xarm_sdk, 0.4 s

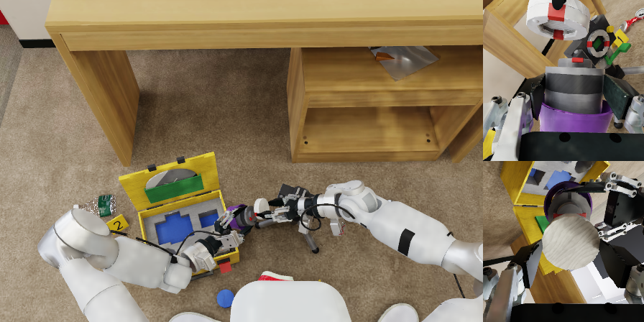R 471 1 363, 16 83 -53, -75 45 49, 62. L 467 46 314, 67 -69 -27, -65 -37 -66, 60. Camera -8 50 1581, 47 1 -88, 0 -100 -1
right.set_servo_cartesian([470.7, 0.9, 362.6, 137.2, 44.1, -154.1])
right.set_gripper_position(535)
left.set_servo_cartesian([467.4, 45.7, 314.0, -112.3, -44.3, -119.8])
left.set_gripper_position(522)

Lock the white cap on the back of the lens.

right.set_servo_cartesian([465.2, 2.1, 350.4, 134.8, 45.7, -157.1])
right.set_gripper_position(339)
left.set_servo_cartesian([467.4, 45.7, 314.1, -112.3, -44.3, -119.9])
left.set_gripper_position(326)
